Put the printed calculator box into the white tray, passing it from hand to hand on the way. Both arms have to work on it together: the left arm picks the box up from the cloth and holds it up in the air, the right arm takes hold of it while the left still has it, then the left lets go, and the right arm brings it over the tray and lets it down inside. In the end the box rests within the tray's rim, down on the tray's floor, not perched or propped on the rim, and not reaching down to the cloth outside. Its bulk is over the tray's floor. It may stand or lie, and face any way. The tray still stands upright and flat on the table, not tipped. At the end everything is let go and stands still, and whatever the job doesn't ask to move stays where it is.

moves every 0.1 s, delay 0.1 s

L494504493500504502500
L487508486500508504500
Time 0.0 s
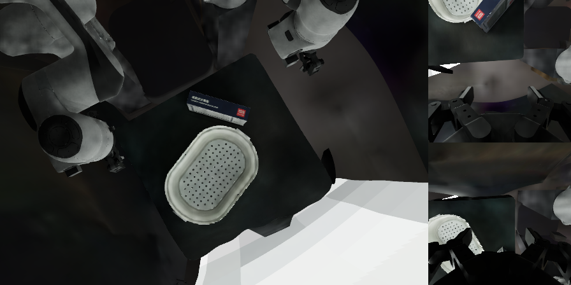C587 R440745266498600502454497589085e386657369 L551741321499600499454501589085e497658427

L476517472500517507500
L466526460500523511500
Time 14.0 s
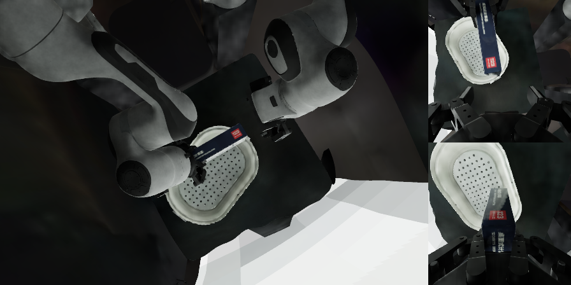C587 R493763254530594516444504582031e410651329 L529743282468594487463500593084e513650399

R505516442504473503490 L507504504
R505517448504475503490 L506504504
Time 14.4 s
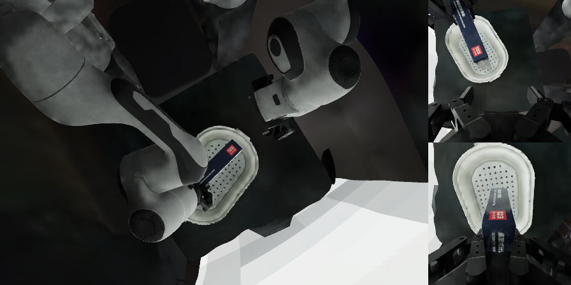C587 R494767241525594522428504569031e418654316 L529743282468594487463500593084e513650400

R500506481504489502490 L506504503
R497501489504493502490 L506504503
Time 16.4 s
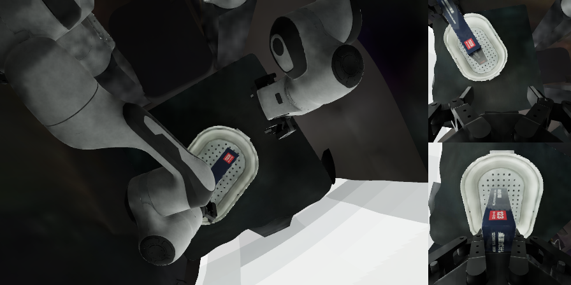C587 R495770235522594526421501561031e423658309 L530744283468594488464500593084e514650400

R501527500
R502535500
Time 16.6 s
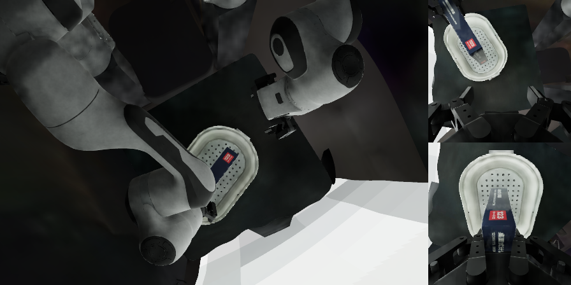C587 R494771236521594528420500560031e423658308 L530744284468594488464500593084e514650400

R503537498
R504537498
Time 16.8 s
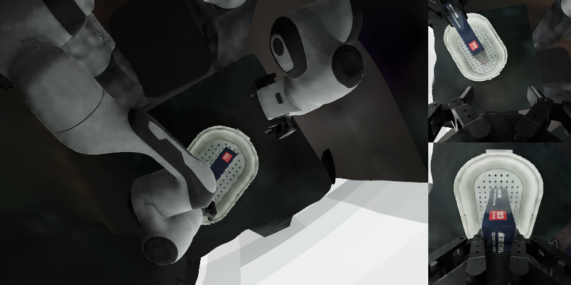C587 R494776236519594529420498559031e425660306 L530744284468594488464500593084e514650400

R505530499
R506524500
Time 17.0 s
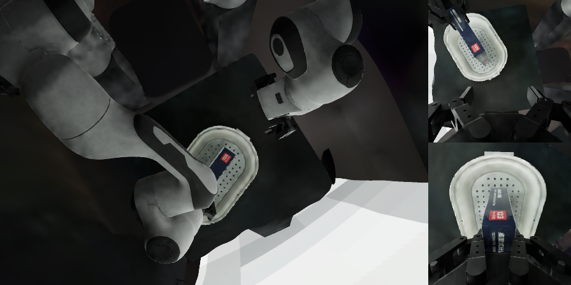C587 R493781235518594529419498559031e426661304 L530744284468594488464500593084e514650400

R507516501
R507510501498501498490
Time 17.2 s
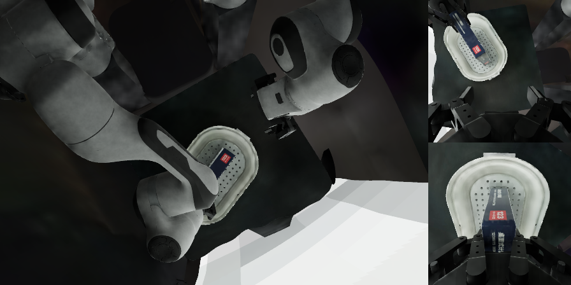C587 R493785235518594529419497559031e427662302 L530744284468594488464500593084e514650400

R506505501498501498490
R506504501498501498490
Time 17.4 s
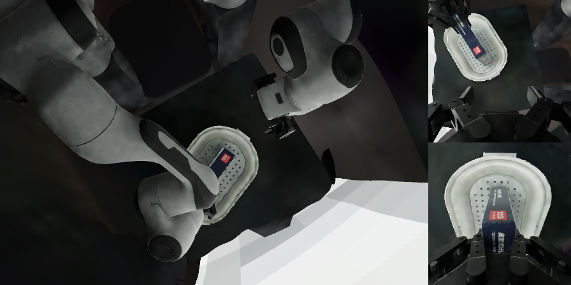C587 R494786235518594529419497559031e428663302 L530744284468594488464500593084e514650400

R506503501498501498540
R506503501498501498540
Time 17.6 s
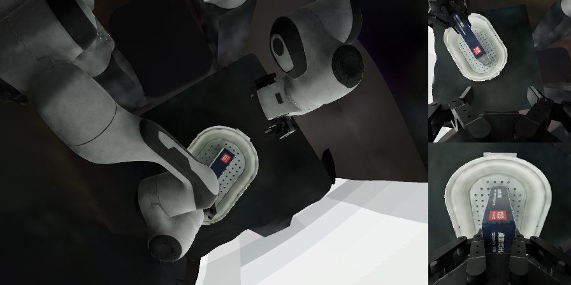C587 R494786235518594529419497559031e428663302 L530744284468594488464500593084e514650400

R506503501498501498540
R505502501498502498540
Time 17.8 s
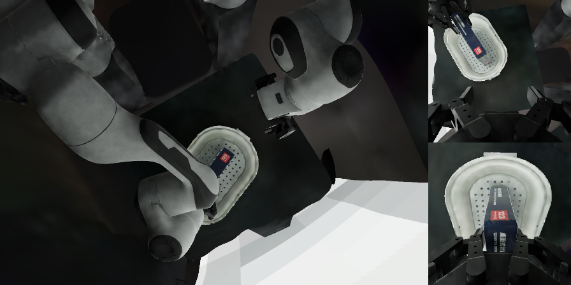C587 R494786235518594529419497559044e428663302 L531744283468594488464500593084e514650400

R503493498499502498537
R500485497499501498529
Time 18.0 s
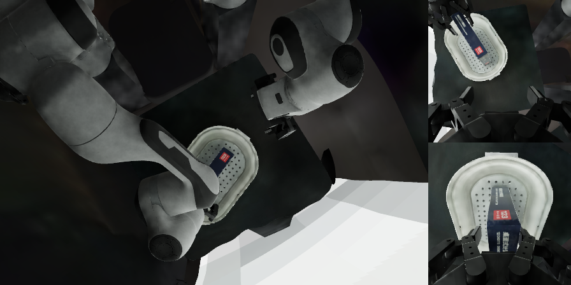C587 R494786235518594528419498559065e428663302 L530744283468594488464500593084e514650400

R496470493499501498520
R492458491500501499512
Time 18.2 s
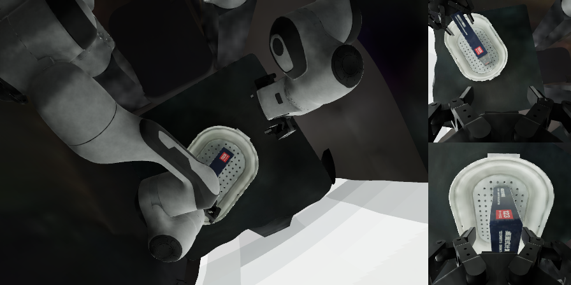C587 R495785234519594528419499559077e428663302 L530744283468594488464500593084e514650400

R488453492
R486454493
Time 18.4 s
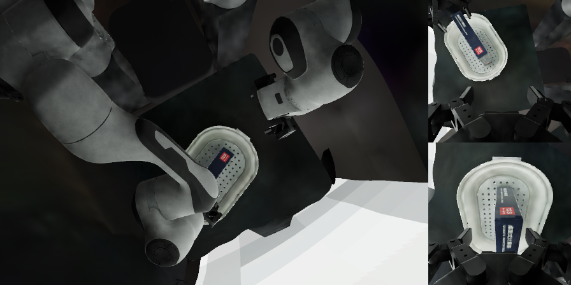C587 R495779232521594527419501559085e426662303 L530744283468594488464500593084e514650400

R487466496
R489478499
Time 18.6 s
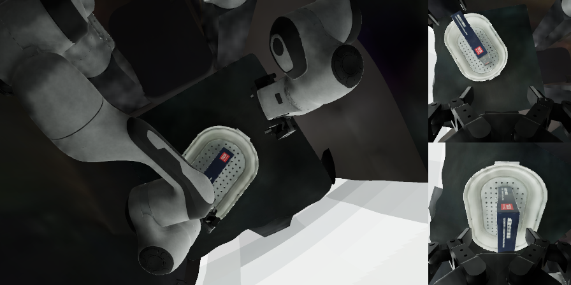C587 R493772230522594527419502559085e424660305 L530744283468594488464500593084e514650400

R492490503
R494497504
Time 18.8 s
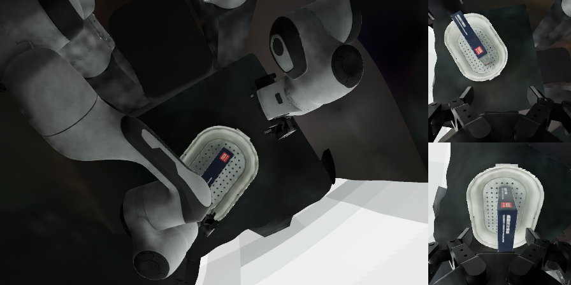C587 R493769229522594527419502559085e423659306 L530744283468594488464500593084e514650400

R494500505501501502500
R494500505
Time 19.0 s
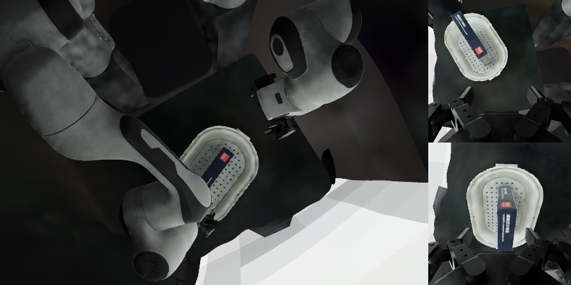C587 R492768229522594527419502559085e423659306 L530744283468594488464500593084e514650400

R494500505
R494500505
R494500505
R494500505
R495500504
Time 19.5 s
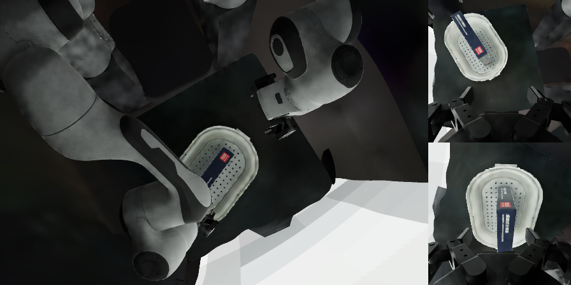C587 R492768229521594527419501559085e423659306 L530744283468594488464500593084e514650400

R496499503
R498499503
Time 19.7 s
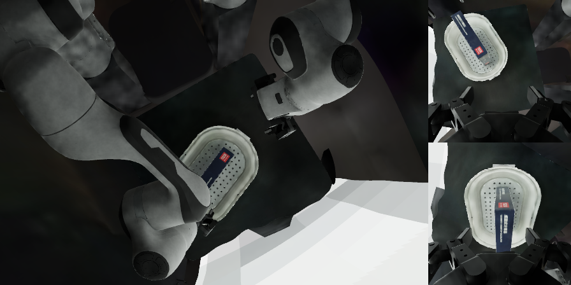C587 R491769229521594527420500559085e423659306 L530744283468594488464500593084e514650400

R499498502
R499499502
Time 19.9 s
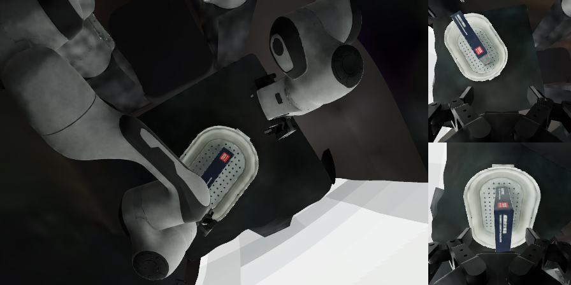C587 R491769229521594527420500560085e423659306 L530744283468594488464500593084e514650400

R499499502
R499499502
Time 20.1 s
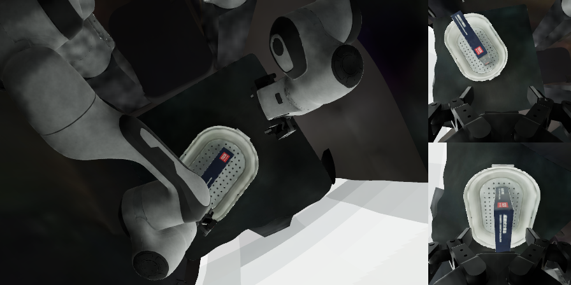C587 R491769229521594527420500560085e423659306 L530744283468594488464500593084e514650400

R499499501
hold
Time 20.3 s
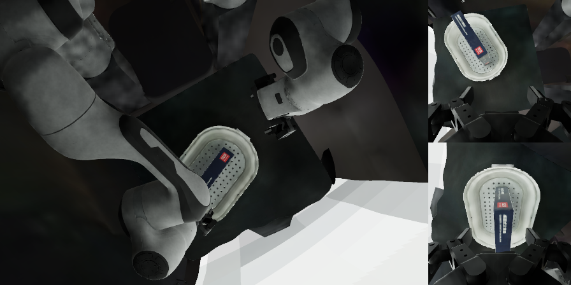C587 R491769229521594527420500560085e423659306 L530744283468594488464500593084e514650400

hold
hold
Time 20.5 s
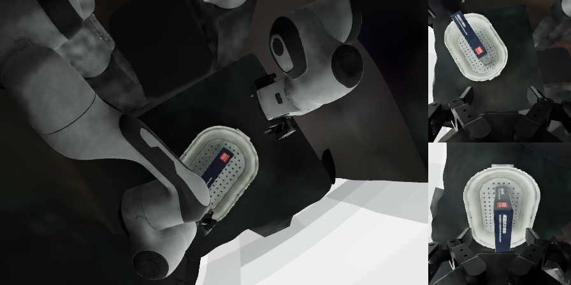C587 R491768229521594527420500560085e423659306 L530744283468594488464500593084e514650400

hold
hold
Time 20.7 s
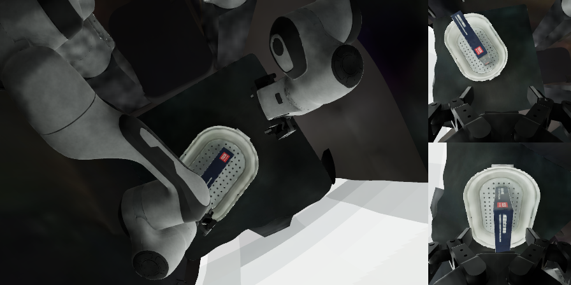C587 R491768230521594527420500560085e423659306 L530744283468594488464500593084e514650400

hold
hold
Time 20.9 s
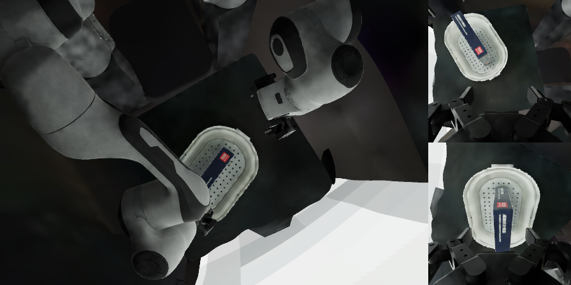C587 R491768230521594527420500560085e422659306 L530744283468594488464500593084e514650400

done
